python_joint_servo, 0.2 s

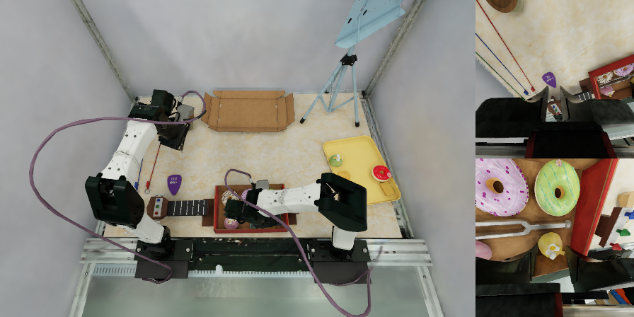R joints 76 102 61 -60 26 74, 102 -70 34, 36 -25 -90, 2 -96 27, 62. L joints -8 90 86 -65 6 15, 330 255 189, 34 -15 -93, -42 -91 0, 24. Camera -162 0 960, 50 4 -87, 1 -100 -4
right.servo_j([1.325, 1.778, 1.069, -1.039, 0.453, 1.293])
right.gripper.move(0.062)
left.servo_j([-0.140, 1.572, 1.504, -1.134, 0.105, 0.270])
left.gripper.move(0.024)

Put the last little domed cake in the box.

right.servo_j([1.335, 1.735, 1.219, -1.233, 0.451, 1.301])
